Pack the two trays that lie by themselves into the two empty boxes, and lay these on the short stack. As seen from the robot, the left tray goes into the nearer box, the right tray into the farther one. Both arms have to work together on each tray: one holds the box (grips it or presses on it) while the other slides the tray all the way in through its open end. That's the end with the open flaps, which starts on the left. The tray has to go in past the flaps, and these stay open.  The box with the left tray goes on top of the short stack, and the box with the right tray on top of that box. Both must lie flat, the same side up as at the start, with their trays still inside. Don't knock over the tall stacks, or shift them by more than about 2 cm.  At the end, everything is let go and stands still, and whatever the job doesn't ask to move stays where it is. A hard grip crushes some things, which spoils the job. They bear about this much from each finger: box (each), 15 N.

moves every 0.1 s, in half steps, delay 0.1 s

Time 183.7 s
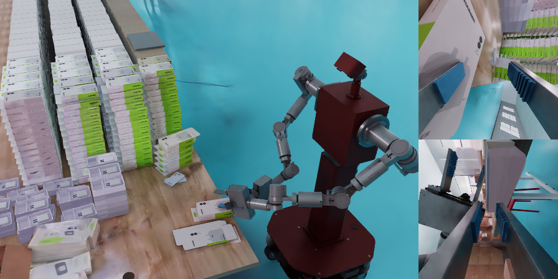C534 R533822600427500432500600500021e587786704 L504811601426537556471407523063e625771554 E500554

R479498494
R479498494
R481498495
R482498495
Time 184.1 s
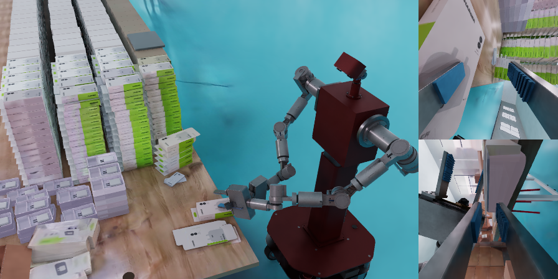C534 R528822599427500432500600500021e588785703 L504811601426537556471407523063e625771554 E500554

R484498496
R491498496
R491498496
R490500498
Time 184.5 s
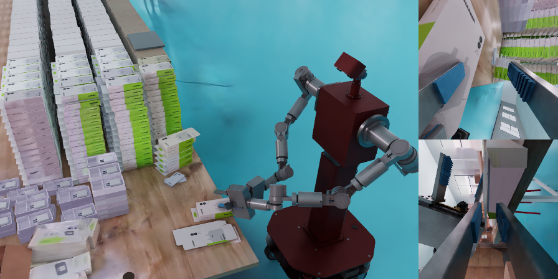C534 R525821598427500432500600500021e589784701 L504811601426537556471407523063e625771554 E500554

R490500498
R491498496
R493498497
R494500498
